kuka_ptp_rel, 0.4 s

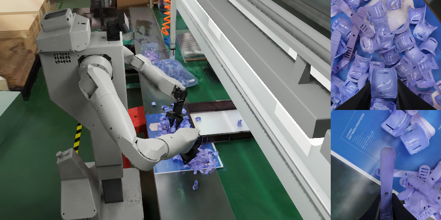R joints -54 -63 87 105 9 -7 64, 430 -246 61, -12 18 -98, 83 56 0, 14. L joints 41 41 -70 -106 -14 17 77, 410 32 94, -22 -30 -93, -78 63 -2, 31. Camera 138 -1529 1304, 11 82 -56, 99 -14 0

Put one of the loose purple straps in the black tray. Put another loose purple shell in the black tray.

R: PTP_REL {A1 -0.77, A2 2.25, A3 -1.63, A4 -0.80, A5 -2.77, A6 -4.74, A7 0.68}
R: GRIP(0.0)
L: PTP_REL {A1 0.56, A2 0.52, A3 1.11, A4 0.39, A5 0.75, A6 0.19, A7 0.18}
L: GRIP(12.4)
